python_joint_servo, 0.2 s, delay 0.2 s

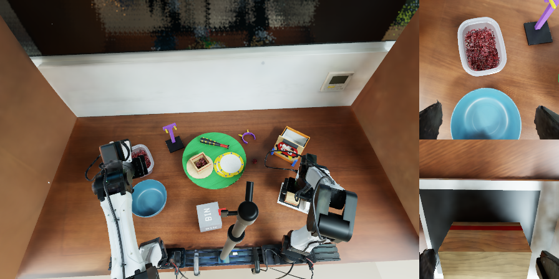R joints -19 91 47 -46 0 6, 234 -325 34, 1 -1 -100, -41 -91 0, 74. L joints 16 63 74 -62 2 2, 274 323 293, 61 15 -78, 26 -96 2, 75. Camera -106 41 1012, 55 0 -83, -3 -100 -2
right.servo_j([-0.332, 1.581, 0.812, -0.795, 0.003, 0.105])
right.gripper.move(0.074)
left.servo_j([0.279, 1.093, 1.298, -1.088, 0.030, 0.026])
left.gripper.move(0.075)

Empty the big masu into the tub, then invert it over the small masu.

right.servo_j([-0.322, 1.439, 0.882, -0.890, 0.003, 0.099])
right.gripper.move(0.075)
left.servo_j([-0.054, 1.094, 1.170, -1.000, -0.153, -0.213])
left.gripper.move(0.094)
